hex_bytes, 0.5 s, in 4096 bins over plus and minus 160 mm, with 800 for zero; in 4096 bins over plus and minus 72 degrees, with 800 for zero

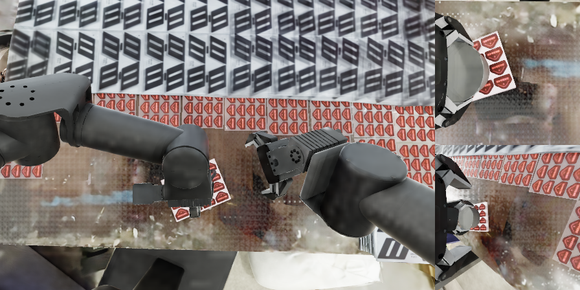R 95 618 34, -34 93 -11, 32 1 -95, 106. L -54 739 -17, -1 100 -1, -5 1 100, 98. Camera 756, 1 99 14, 100 -1 0

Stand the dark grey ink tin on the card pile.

8008008008008008000008087FC7FF800800800000
